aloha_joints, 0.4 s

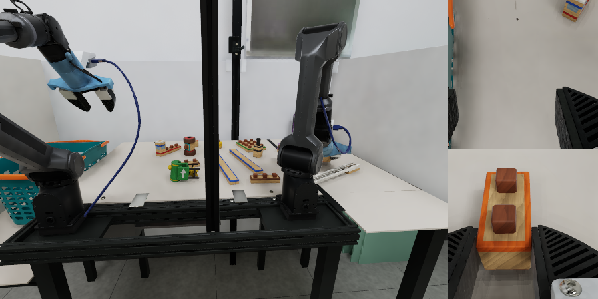R joints -45 96 -15 -8 -45 -2, 265 -516 38, 66 -53 -53, -58 -81 7, 31. L joints 3 41 -49 -9 61 12, 218 272 235, 66 -7 -75, -9 -100 1, 59. Camera -494 -54 318, 95 -8 -31, -9 -100 0
[0.057, 0.720, -0.847, -0.161, 1.060, 0.203, 0.62, -0.788, 1.668, -0.253, -0.141, -0.777, -0.036, 0.32]

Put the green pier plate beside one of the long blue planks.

[0.057, 0.720, -0.847, -0.161, 1.060, 0.203, 0.63, -0.782, 1.783, -0.229, -0.089, -0.944, 0.017, 0.00]
